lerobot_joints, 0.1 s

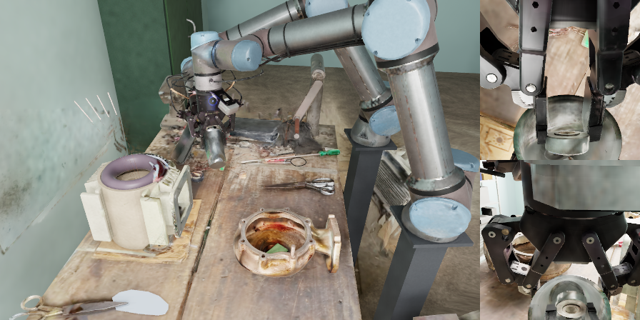R joints 80 -55 81 -70 -33 40, 619 1 188, -23 89 -39, 97 25 0, 26. L joints 57 -65 84 -102 -85 -137, 607 46 169, -4 14 -99, -97 -26 1, 64. Camera 555 996 713, -2 -84 -53, -100 3 0
{"right_j1.pos": 80.1, "right_j2.pos": -54.9, "right_j3.pos": 80.5, "right_j4.pos": -70.4, "right_j5.pos": -32.9, "right_j6.pos": 40.4, "right_grip.pos": 30, "left_j1.pos": 56.9, "left_j2.pos": -65.3, "left_j3.pos": 83.6, "left_j4.pos": -102.2, "left_j5.pos": -85.0, "left_j6.pos": -137.5, "left_grip.pos": 73}

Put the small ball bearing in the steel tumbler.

{"right_j1.pos": 80.5, "right_j2.pos": -55.2, "right_j3.pos": 81.0, "right_j4.pos": -71.2, "right_j5.pos": -32.6, "right_j6.pos": 41.1, "right_grip.pos": 0, "left_j1.pos": 56.9, "left_j2.pos": -65.3, "left_j3.pos": 83.6, "left_j4.pos": -102.2, "left_j5.pos": -85.0, "left_j6.pos": -137.5, "left_grip.pos": 28}
